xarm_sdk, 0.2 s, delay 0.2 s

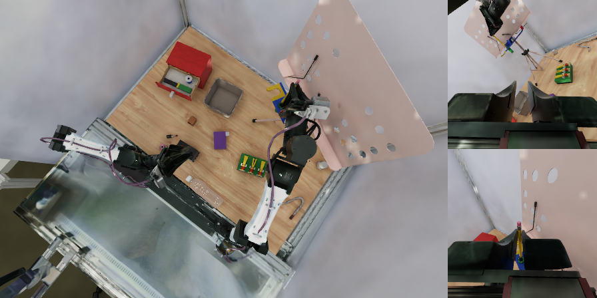R 509 -115 522, 84 50 18, 52 -85 -6, 8. L 179 58 293, 61 -76 25, -40 -56 -73, 25. Camera 170 -107 1087, 13 8 -99, 60 -80 1
right.set_servo_cartesian([509.1, -115.4, 522.1, -16.8, -78.9, -132.1])
right.set_gripper_position(73)
left.set_servo_cartesian([179.3, 58.2, 293.5, -71.3, -40.0, -153.5])
left.set_gripper_position(233)

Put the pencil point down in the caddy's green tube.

right.set_servo_cartesian([504.8, -122.9, 531.3, -12.5, -77.4, -137.2])
right.set_gripper_position(0)
left.set_servo_cartesian([178.1, 56.4, 282.4, -73.7, -39.8, -152.2])
left.set_gripper_position(236)
